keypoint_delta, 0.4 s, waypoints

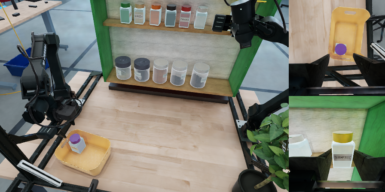R 386 240 758, 25 7 97, 97 0 -25, 44. L -306 579 445, 27 96 -5, -21 1 -98, 62. Camera 717, 1 66 75, 100 -1 0

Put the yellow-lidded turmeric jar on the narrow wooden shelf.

R491509543549499492510499490 L500500500501500504499500495
